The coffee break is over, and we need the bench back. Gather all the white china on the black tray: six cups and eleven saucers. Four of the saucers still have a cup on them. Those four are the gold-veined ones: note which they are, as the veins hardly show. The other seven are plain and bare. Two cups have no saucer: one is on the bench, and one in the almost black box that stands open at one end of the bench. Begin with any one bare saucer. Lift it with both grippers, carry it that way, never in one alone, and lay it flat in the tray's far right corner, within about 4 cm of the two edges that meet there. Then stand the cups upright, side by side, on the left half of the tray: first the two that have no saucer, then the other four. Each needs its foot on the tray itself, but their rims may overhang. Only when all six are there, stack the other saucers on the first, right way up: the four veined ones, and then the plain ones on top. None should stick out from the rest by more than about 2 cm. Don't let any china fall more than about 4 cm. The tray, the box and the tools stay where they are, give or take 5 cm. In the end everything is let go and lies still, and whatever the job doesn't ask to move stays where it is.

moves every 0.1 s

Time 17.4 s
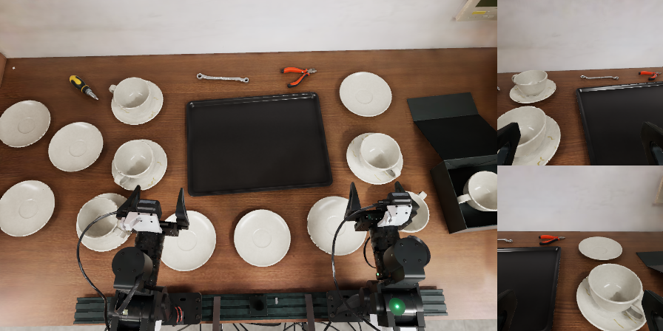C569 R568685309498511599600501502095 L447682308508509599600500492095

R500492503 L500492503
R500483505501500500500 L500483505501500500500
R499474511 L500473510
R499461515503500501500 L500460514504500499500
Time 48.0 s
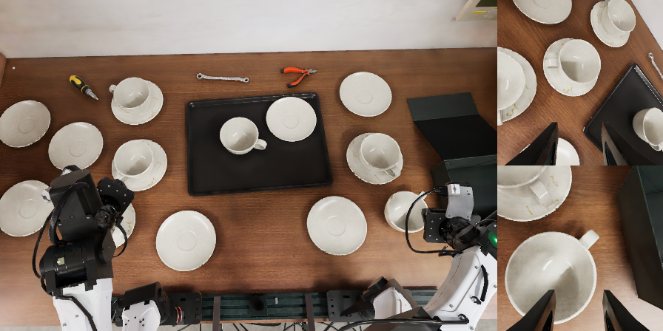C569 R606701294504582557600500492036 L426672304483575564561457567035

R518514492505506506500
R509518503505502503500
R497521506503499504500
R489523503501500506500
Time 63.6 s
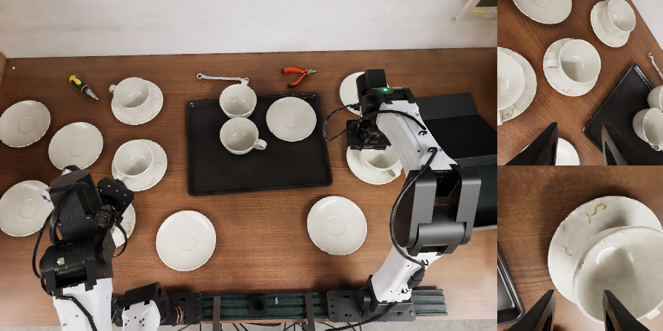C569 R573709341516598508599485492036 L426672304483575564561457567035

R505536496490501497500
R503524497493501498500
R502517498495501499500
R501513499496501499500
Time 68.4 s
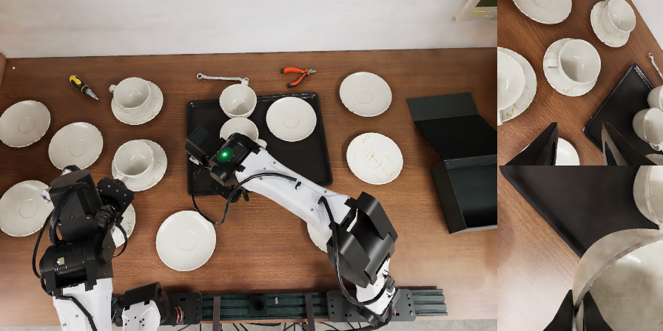C569 R490699315498598517558487580006 L426672304483575564561457567035

hold
R499506500
R499512501501499498495
R500524503500500495495
R501534504499500492495
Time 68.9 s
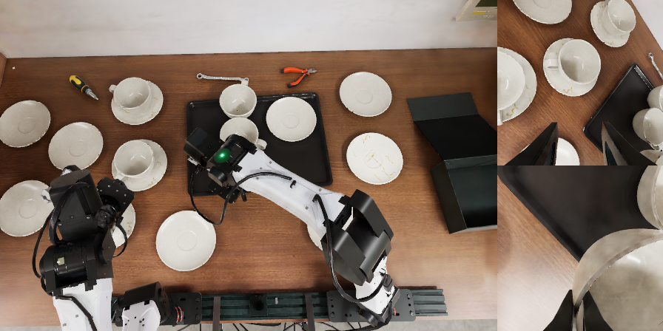C569 R489703316498598517558487581006 L426672304483575564561457567035

R502539506499500491495
R502538506499500491495
R501527505501500494495
R501517505502500496495
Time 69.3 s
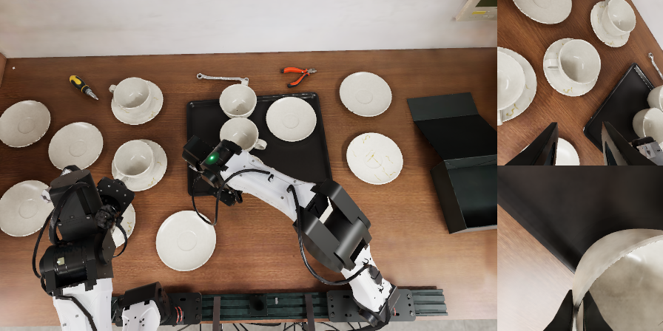C569 R489716317506599514557485581006 L426672304483575564561457567035

R501505505503500498495
R502502502502500498495
R502502502502500498495
R502502502
R502502502
R502502501
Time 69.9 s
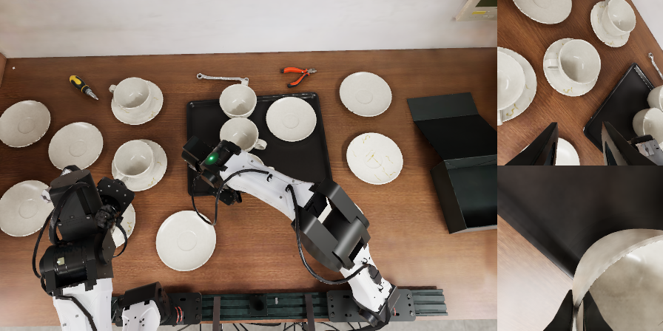C569 R489717318506599515557484581006 L426672304483575564561457567035

R502502501
R502501500
hold
hold
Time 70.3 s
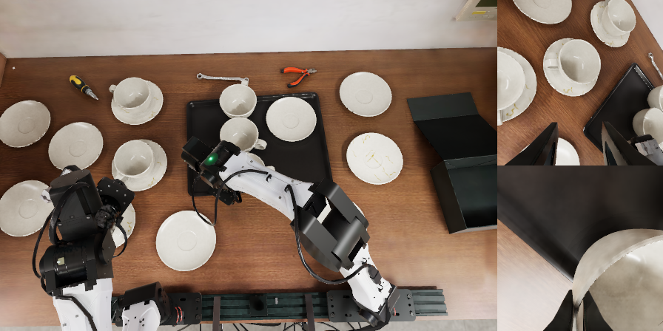C569 R489717318507598516556483581006 L426672304483575564561457567035

hold
hold
R501500499499500499515 L497506494499500499500
R501500499499500500515 L494512489497499499500
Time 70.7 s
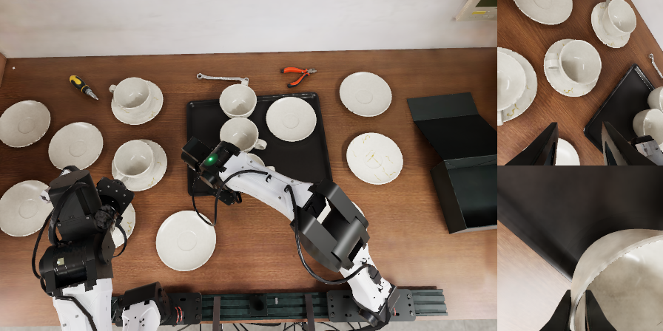C569 R489717318508598517556482581014 L425672304482575564560457568035

R502490496499500501511 L484528481491494495500
R503480493499500503500 L477543476485489491500
R501467492500500506500 L470552469482481486500
R499455492501501509500 L469558465480476482500
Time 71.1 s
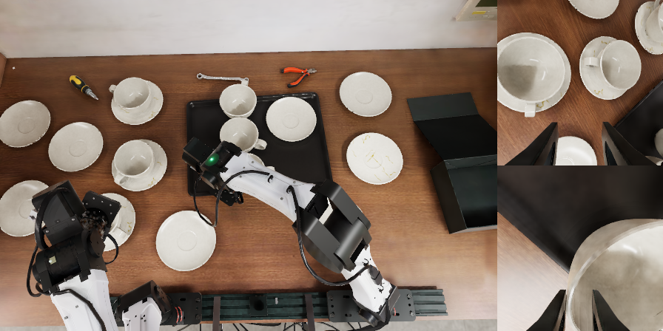C569 R490714318508598517556482581019 L415684295478585548542464583035

R511457492502503510500 L470555466483475481500
R526467490501505509500 L473550470487475481500
R547470488502513510500 L479540476491480483500
R558467492505521513500 L483530481495484486500
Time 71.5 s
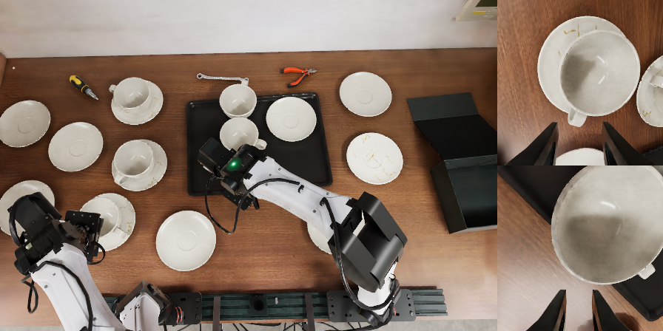C569 R501706313504598519562482576019 L405700285485595526511475596035

R568458494509528516509 L490526489498489490500
R570454495512531518509 L496529494499492492500
R572456496515532519510 L501525498500496495500
R573460497516532518506 L502519499500497497500
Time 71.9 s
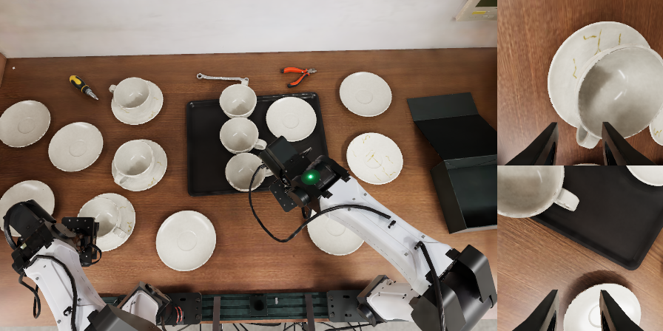C569 R523694311497595531583485554031 L402706283488596524502476597035

R575463497517532515505 L501508500501498499500
R576464497518532513500 L501502501502499499500
R577466498520531511500 L500499501502499500500
R578467497520530510500 L499497502
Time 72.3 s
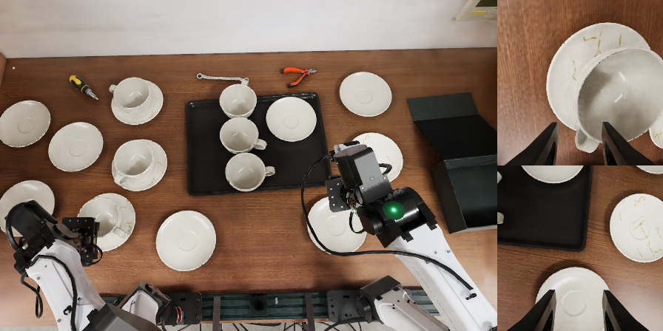C569 R553682309501584553599492511035 L402707284487596524501476597035

R574470496518526507500 L499497502
R568473494516521505500 L499497502
R550481494510510503500 L499497502
R536487495506502502500 L499497502
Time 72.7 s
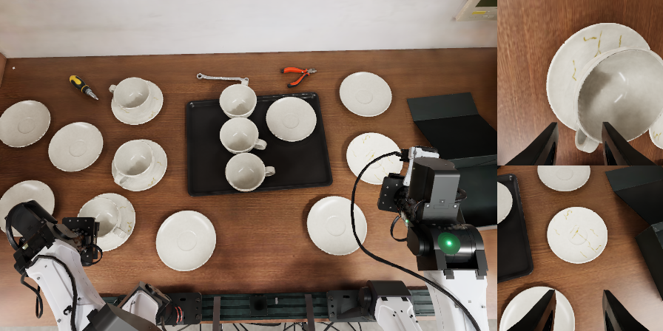C569 R576674307516575564598496480035 L402707284487596524501476597035

R518493498503495501500 L499497502
R507495500503492501500 L499497501
R498495502502492501500 L499498501
R495496502502493502500 L499498500
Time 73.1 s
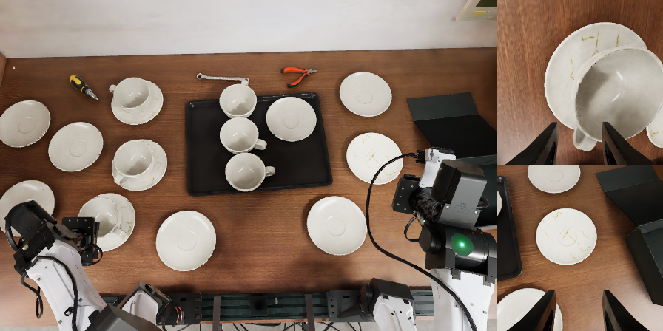C569 R583673306516574565598496480035 L402707284488596526501474597035

R494496501502494502500
R495495501503496501500
R495495501503496501500
R496496501502497501500
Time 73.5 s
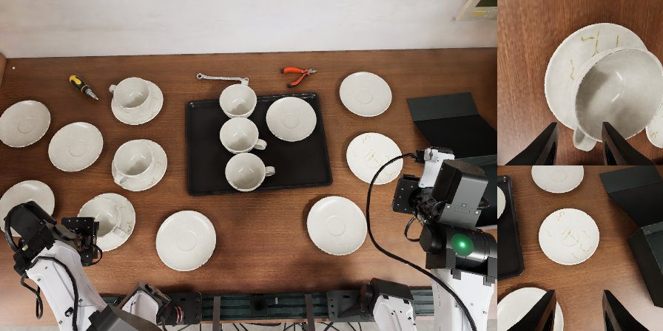C569 R582673306515574565598496482035 L402707284487596526500474597035

R496496501502497501500
R498496500
R499497500
R500498500
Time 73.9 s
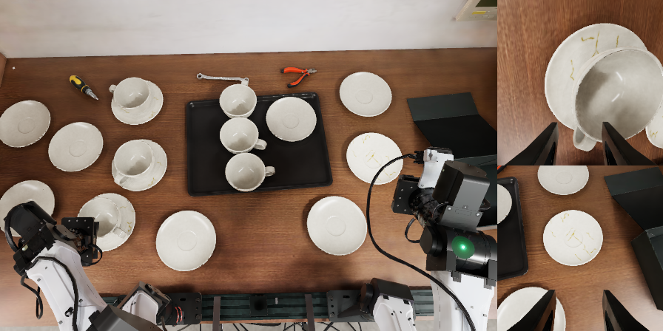C569 R581672306512574567599497484035 L402707284487596526500474597035

hold
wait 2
L497506501499500499500
L496512501498500497500
L496523503496500494500
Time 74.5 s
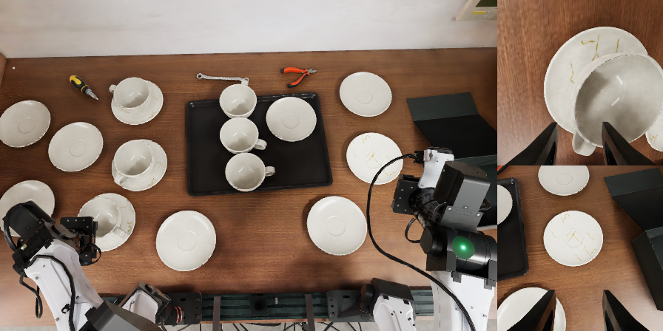C569 R581672306512573567599497484035 L400708284488596525499475597035

L498531504494501491500
L500529503494501492500
L502524502495501493500
L502514502497501496500
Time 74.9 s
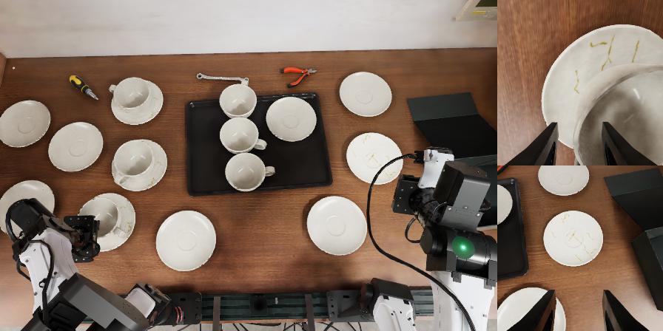C569 R581672306512573567599497484035 L400716285495598520498480598035

L503509501498501497500
L502505502
L502504502
L502504502
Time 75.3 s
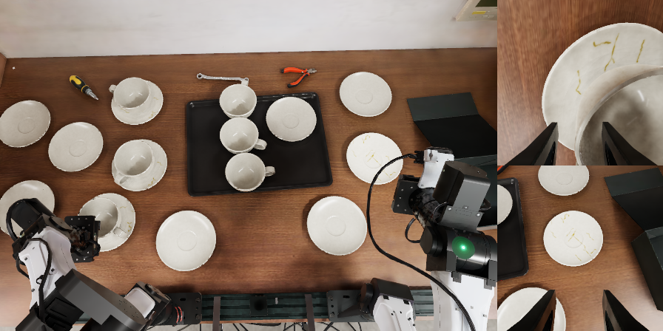C569 R581672306512573567599497484035 L400717285496598519497481598035

L502504502
L502503502
L502502501
hold
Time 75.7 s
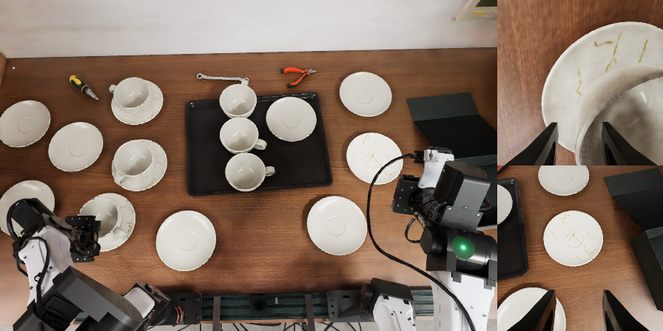C569 R581672306512573567599497484035 L400718285497598518497481598035

hold
hold
L501501500500500500465
L501501500500500500465
L501501500500500500489
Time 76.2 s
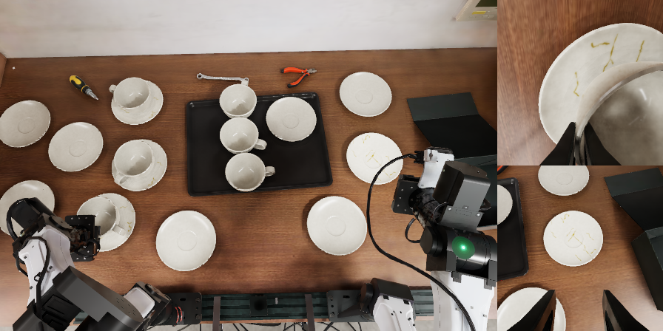C569 R581672306512573567599497484035 L400718286497598519497481598007

L502501498499500500493
L502501498499500500493
L502501498499500500493
L503493497501500502493
L505486495503500504493
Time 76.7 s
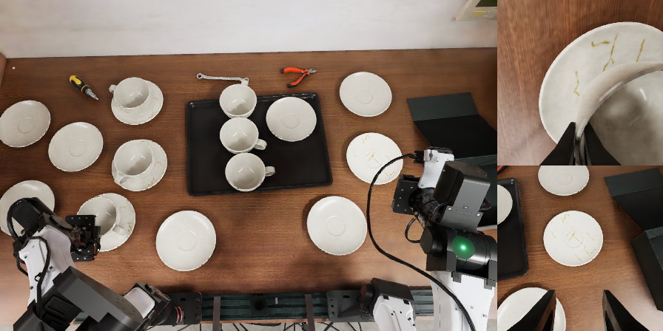C569 R581672306512573567599497484035 L400717285496598519498481598007

L501463501507501508493
L497445507510501511493
L505446514508502509493
L511451522508502506493
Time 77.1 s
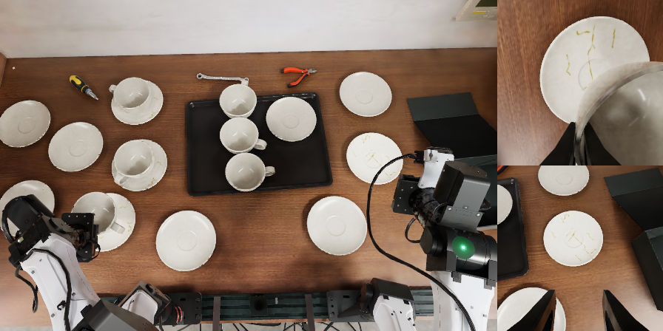C569 R581672306512573567599497484035 L404704286491597524502476597007

L536468527505503500493
L554479530503503496493
L569484536505502496493
L574485540507500497493
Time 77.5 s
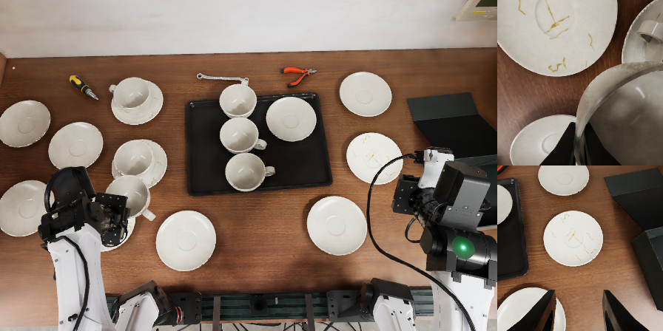C569 R581672306512573567599497484035 L426700296500597525516475596007

L575489540508497498493
L572493540508495498493
L560495536507493499493
L551494534506492500493
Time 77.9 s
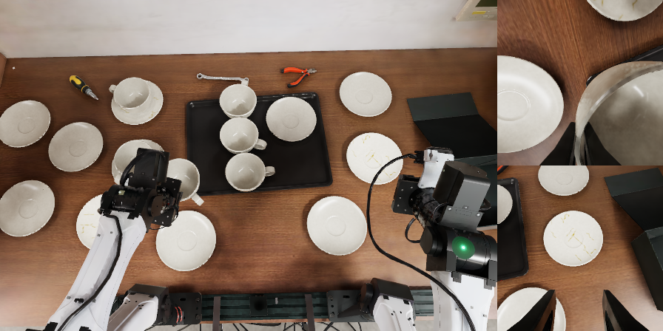C569 R581672306512573567599497484035 L453701306504596528524471593007

L534494528506491500493
L524496526507491500493
L509500518506492501493
L501503514505494501493
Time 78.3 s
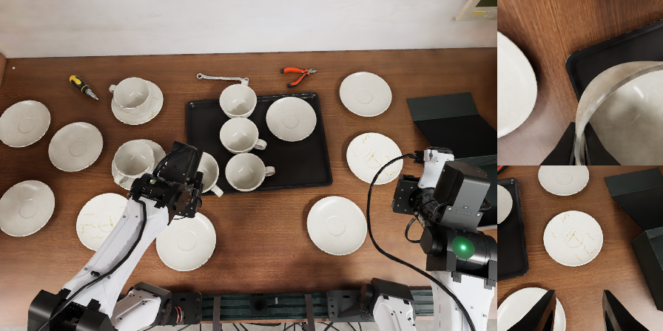C569 R581672306512573567599497484035 L462703311504595531520469593007

L496500510505495501493
L495500506503496502493
L494501502501497502493
L495501502501498502493
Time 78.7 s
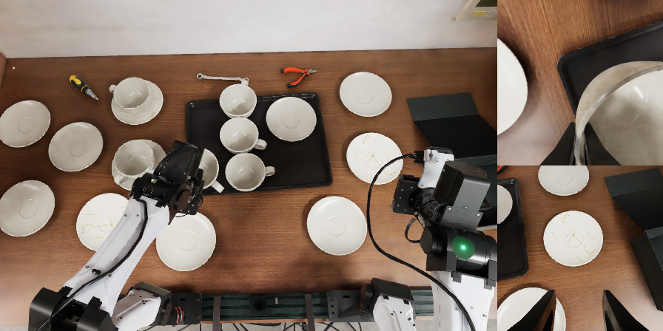C569 R581672306512573567599497484035 L462703313503594533518466593007

L495501502
L495501502
L495501501
L496501500
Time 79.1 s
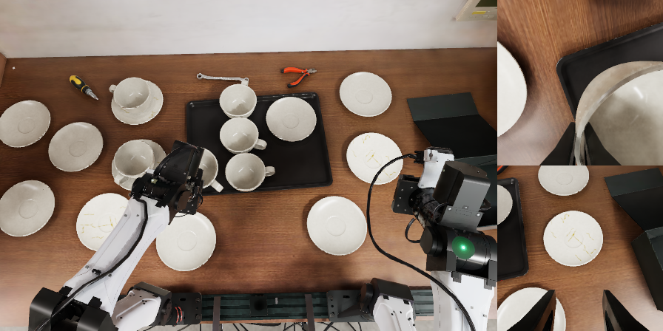C569 R581672306512573567599497484035 L462703313502594534518466592007

L498501500
hold
hold
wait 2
L501505500499500500493
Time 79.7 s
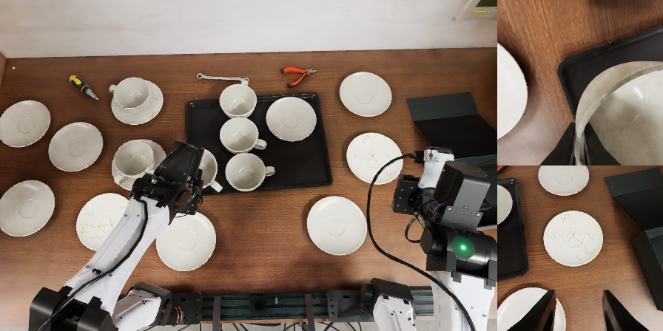C569 R581672306512573567599497484035 L461704313501594534517466592007

L502510501497500500493
L504520501494500500493
L506527501491501500493
L507531500490501499493
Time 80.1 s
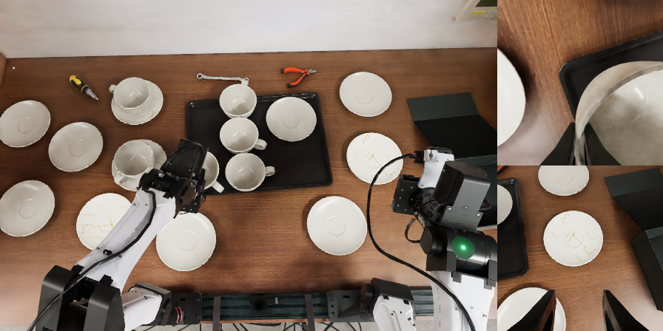C569 R581672306512573567599497484035 L462710314500596529518472594007

L508531499490501498493
L508523499492502497493
L507518498493502497493
L506509498496501497493
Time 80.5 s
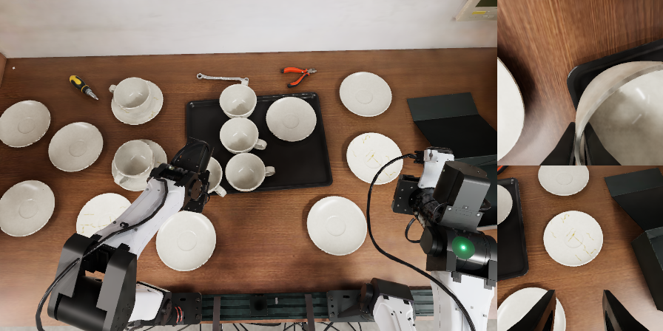C569 R581672306512573567599497484035 L463718314499598521518480596007

L506504499498501497493
L505500499499501497493
L505500499499501498493
L505500499499501498493
L504500499499501498493
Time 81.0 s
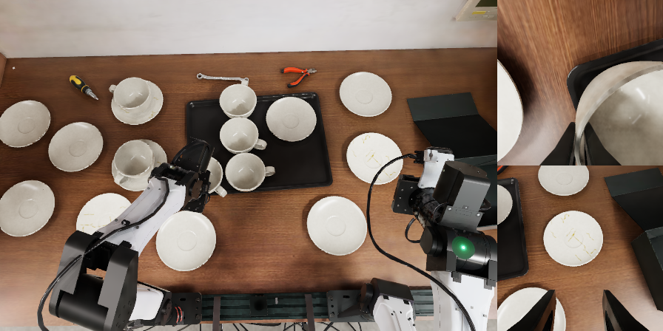C569 R581672306512573567599497484035 L463718314500598521518480596007

L503500499
L503500499
L502500500
hold
L501500500499501499515
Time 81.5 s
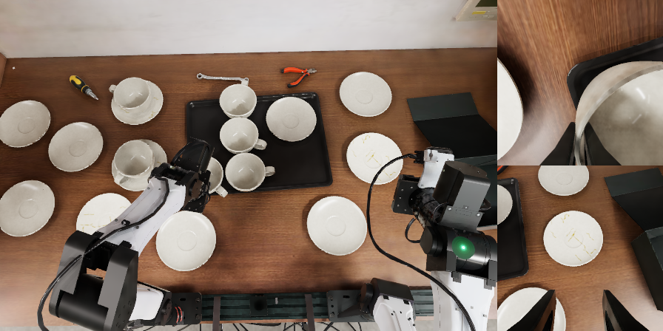C569 R581672306512573567599497484035 L463719314500598520518480596009

L501500500499501499515
L501500500499501499511
hold
hold
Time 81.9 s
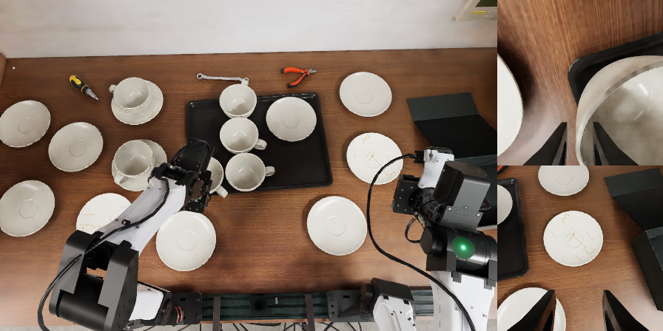C569 R581672306512573567599497484035 L464719314503598519518480596021

hold
L499490497502500500500
L498482493504500499500
L498464499508499498500
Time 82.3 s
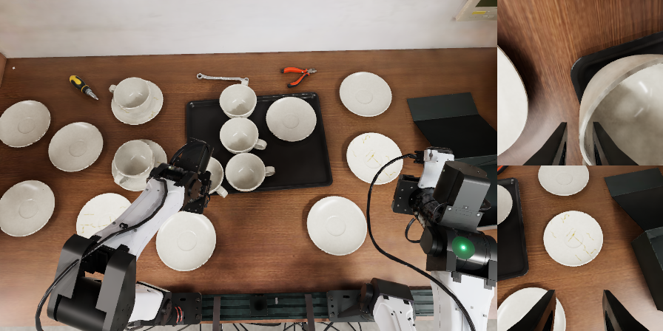C569 R581672306512573567599497484035 L464716313503598520519480596021

L498452505512498496500
L486462511509493497500
L473476513505488498500
L450487513499478499512
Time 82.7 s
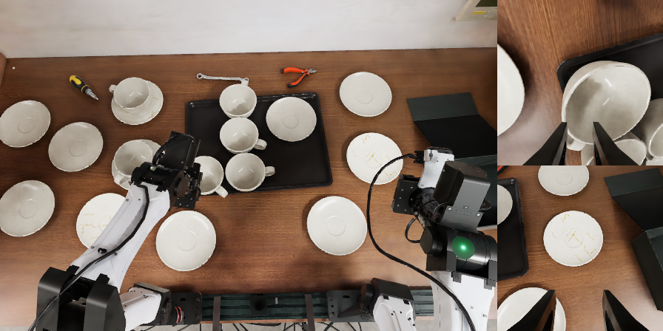C569 R581672306512573567599497484035 L458706315503596527510473596024

L437488514497471498512
L431486519499468498509
L432485520502467498500
L443488516503472498500
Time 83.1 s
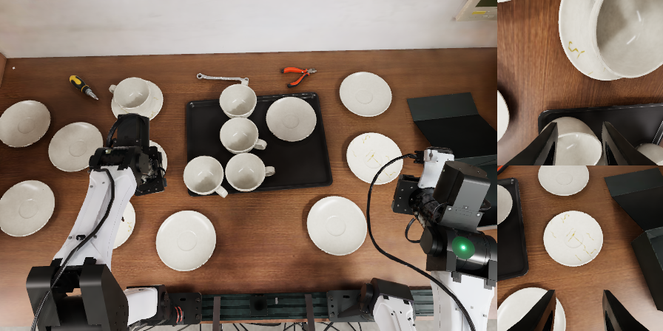C569 R581672306512573567599497484035 L439702321496597526481474595036

L452491512503476499500
L468504508501483499500
L478516507501487499500
L487521504500492499500
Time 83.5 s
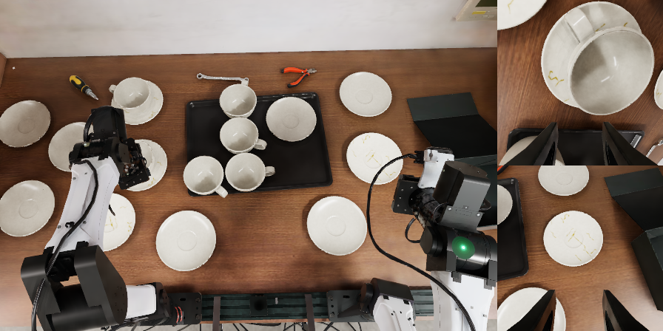C569 R581672306512573567599497484035 L426702327492596528463471588036

L491522499499494500500
L495519493498496500500
L496514491497496500500
L496510491497496500500
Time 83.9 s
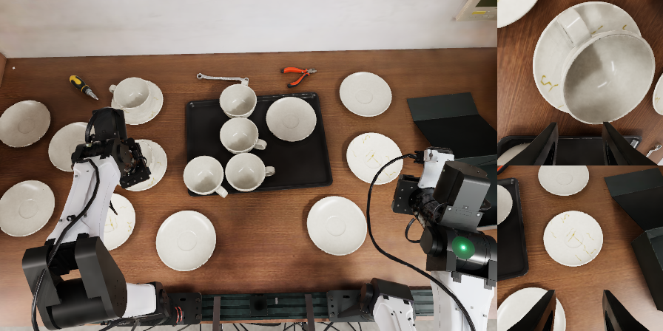C569 R581672306512573567599497484035 L426704328492596529462471588036

L496509492497496500500
L496509492497496500500
L496509492498497500500
L496508492498497500500
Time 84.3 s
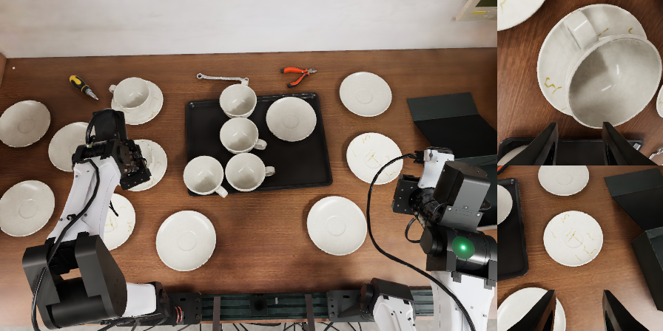C569 R581672306512573567599497484035 L426706326492596527460472587036

L497505495
L498501499
hold
hold
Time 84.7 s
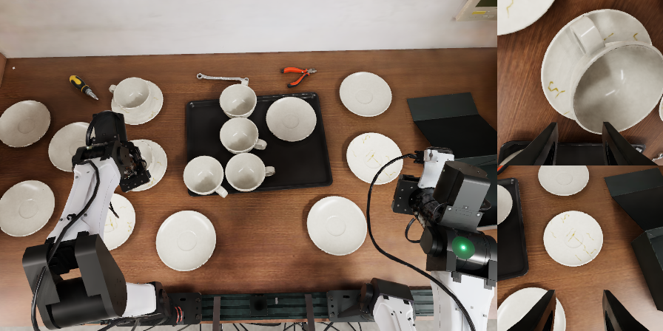C569 R581672306512573567599497484035 L425707326492596526459473587036

hold
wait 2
L498506499499500500500
L497512499497500500500
L497522500494500501500
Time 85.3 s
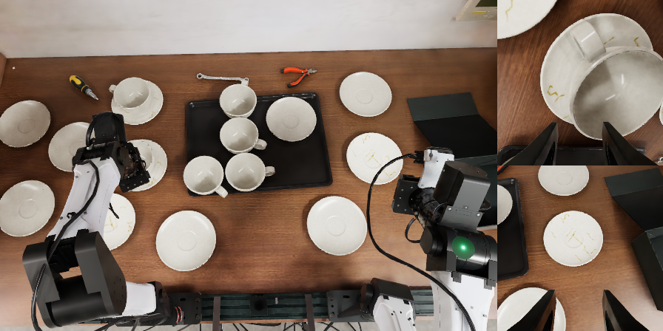C569 R581672306512573567599497484035 L424709326491596525458474587036

L497530501492500501500
L498527501493500501500
L499521501494500501500
L500511502497501501500
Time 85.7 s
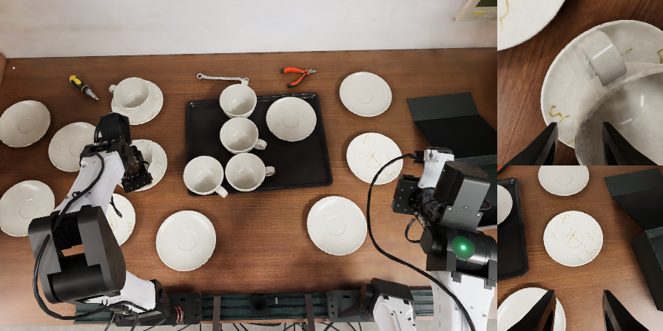C569 R581672306512573567599497484035 L423717326490598518458480588036

L501505502
L501500503
L501500502
L502500503
L502500502
L502500502
L502500502
L501499502
L501499502
L501498503
L500498502
L499498502
L500498502
L500498502
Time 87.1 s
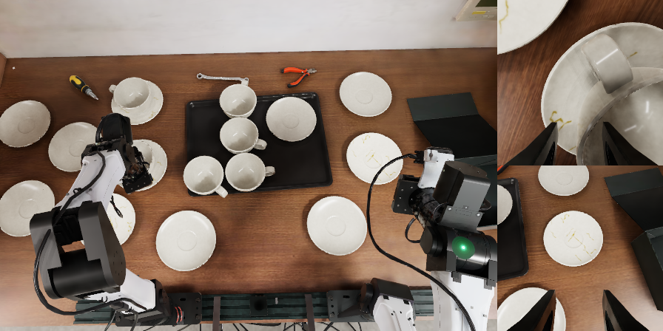C569 R581672306512573567599497484035 L423718326490598516458481589036

L500498502501500500464
L499498502501500500464
L500498502501500500489
L501500499499500499494
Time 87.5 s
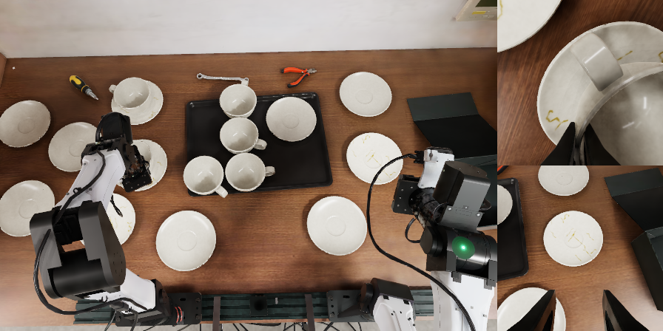C569 R581672306512573567599497484035 L423718327489598517458480589007

L501500499500500499494
L501500500500500499494
L502491497502500500494
L502482494504500500494
L502458501508505502494
L502437510513510504494
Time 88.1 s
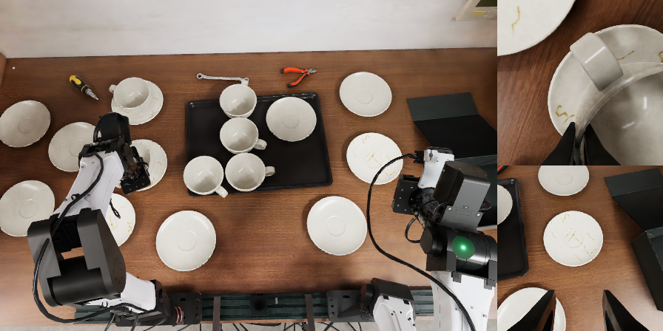C569 R581672306512573567599497484035 L423713324489598517460480589007

L509442520510523505494
L515455528506535506494
L531471532501549507494
L541480536500557508494
